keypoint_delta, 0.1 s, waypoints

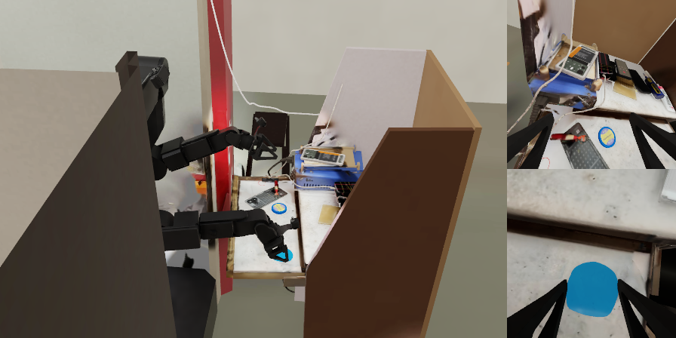R 101 1269 1358, 49 87 8, 16 0 -99, 66. L 76 1097 1712, 92 37 -12, -1 -29 -96, 99. Camera 1285, 0 56 83, 100 0 0

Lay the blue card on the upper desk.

R528444510511495490507496511 L500500500499501500499501500
